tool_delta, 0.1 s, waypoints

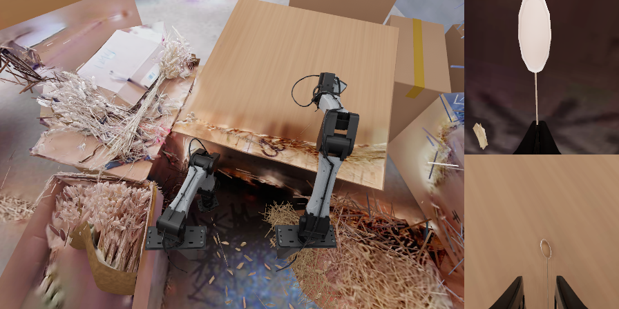R 444 912 764, 47 71 52, 72 3 -69, 24. L -113 1388 407, -1 100 -8, 94 4 35, 1. Camera 1455, 1 88 47, 100 -1 0

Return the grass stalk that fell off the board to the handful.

R501499500500500499501 L521514455495506489499
